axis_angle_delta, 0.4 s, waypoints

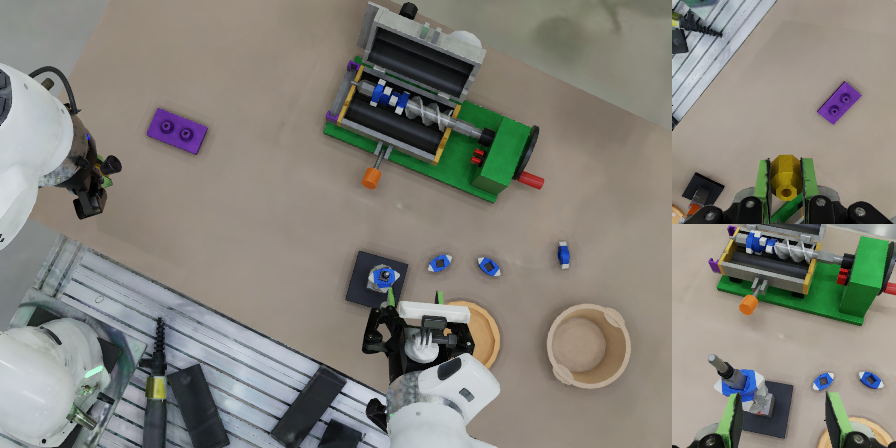R 343 -72 236, 65 28 -71, 37 -93 -3, 58. L 303 356 344, 0 0 -100, 72 70 0, 23. Camera 275 16 1325, 10 5 -99, 44 -90 0

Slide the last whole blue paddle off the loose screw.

right position: -2.6 2.6 -0.9; rotation: 0.05 -0.42 0.91 9.4; gripper: 5.8
left position: 0.0 0.0 0.0; rotation: -0.35 0.04 0.93 0.1; gripper: 0.0
